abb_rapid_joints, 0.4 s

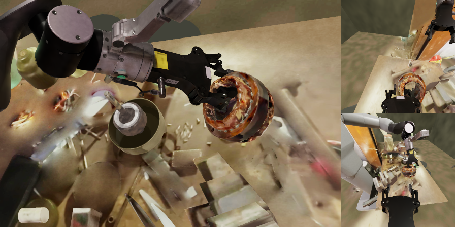R joints 47 77 -53 -90 57 4 75, 383 -228 227, 3 90 -44, 100 -6 -4, 70. L joints -76 29 86 -80 -56 36 -32, 501 -44 128, 16 -67 -72, -97 -24 1, 25. Camera 156 -217 715, 42 36 -83, 16 -93 -33
T_ROB_R: MoveAbsJ [46.9,77.1,-52.8,-90.0,56.8,3.5,75.4], vmax, fine, tool0;
T_ROB_R: g_MoveTo 69.7;
T_ROB_L: MoveAbsJ [-75.9,28.9,86.3,-79.6,-56.4,36.1,-31.5], vmax, fine, tool0;
T_ROB_L: g_MoveTo 24.5;

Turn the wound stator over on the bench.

T_ROB_R: MoveAbsJ [50.4,73.4,-53.6,-86.7,48.5,8.3,74.7], vmax, fine, tool0;
T_ROB_R: g_MoveTo 70.6;
T_ROB_L: MoveAbsJ [-80.6,9.7,93.6,-59.4,-50.6,47.3,-37.7], vmax, fine, tool0;
T_ROB_L: g_MoveTo 0.0;
